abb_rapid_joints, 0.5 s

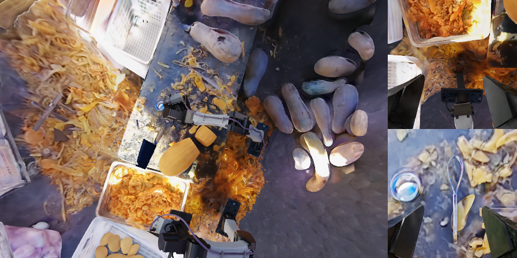R joints 11 128 101 -27 43 43, 543 -246 78, 55 -59 -59, -73 -69 1, 86. L joints 12 86 109 -87 5 10, 276 304 298, 45 1 -89, 2 -100 0, 87. Camera 328 -4 1307, 5 -12 -99, -92 -39 0
T_ROB_R: MoveAbsJ [11.0,128.2,101.0,-26.5,43.4,42.5], vmax, fine, tool0;
T_ROB_R: g_MoveTo 85.7;
T_ROB_L: MoveAbsJ [12.2,86.3,109.2,-86.7,4.8,10.1], vmax, fine, tool0;
T_ROB_L: g_MoveTo 87.0;

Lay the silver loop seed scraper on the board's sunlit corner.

T_ROB_R: MoveAbsJ [10.3,131.5,95.3,-17.1,42.9,41.3], vmax, fine, tool0;
T_ROB_R: g_MoveTo 20.3;
